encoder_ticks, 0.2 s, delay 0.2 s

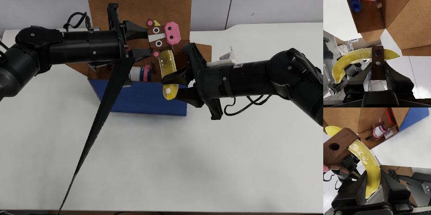R joints 26 83 -59 65 45 24, 272 -10 300, 18 84 -51, -50 -36 -79, 30. L joints -15 92 -69 -80 53 -61, 355 28 331, 27 -90 -33, 95 19 27, 30. Camera -11 -21 851, 40 5 -92, 1 -100 -5
2349,2992,1378,2791,2561,2319,30,1872,3096,1264,1140,2649,1355,30

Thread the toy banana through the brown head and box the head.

2352,3003,1363,2786,2557,2333,0,1872,3097,1263,1141,2650,1355,0
